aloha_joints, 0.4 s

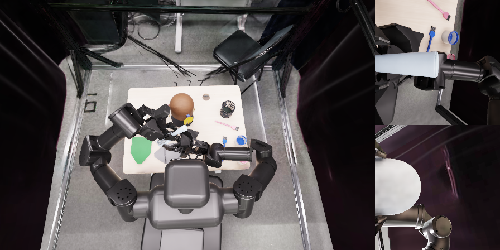R joints -49 -43 100 -115 115 35 -7, 317 103 230, 20 94 29, -95 12 28, 70. L joints -56 43 -35 -128 51 81 -64, 326 45 290, -26 -72 -64, -96 10 26, 49. Camera 25 1 1270, 33 -2 -94, -4 -100 1
[-0.973, 0.745, -0.613, -2.226, 0.893, 1.418, -1.121, 0.47, -0.861, -0.744, 1.748, -2.007, 2.005, 0.615, -0.123, 0.67]

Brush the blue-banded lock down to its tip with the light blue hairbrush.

[-1.183, 0.795, -0.743, -2.102, 0.818, 1.380, -1.346, 0.86, -0.861, -0.744, 1.748, -2.007, 2.005, 0.615, -0.123, 0.48]
